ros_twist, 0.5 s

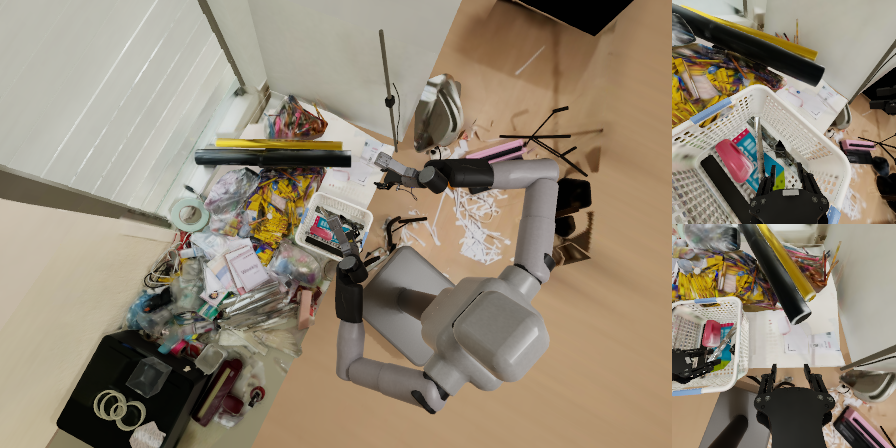R 509 -214 181, 55 16 -82, 26 -96 -1, 50. L 479 2 89, 45 -43 -78, -42 -88 23, 39. Camera 395 158 1406, 10 -10 -99, -74 -68 0

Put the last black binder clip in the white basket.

right_twist: {linear: {x: 0.000, y: 0.000, z: 0.000}, angular: {x: 0.00, y: 0.00, z: 0.00}}
right_gripper: {position: 0.050}
left_twist: {linear: {x: -0.036, y: 0.030, z: 0.078}, angular: {x: 0.11, y: -0.18, z: -0.63}}
left_gripper: {position: 0.040}
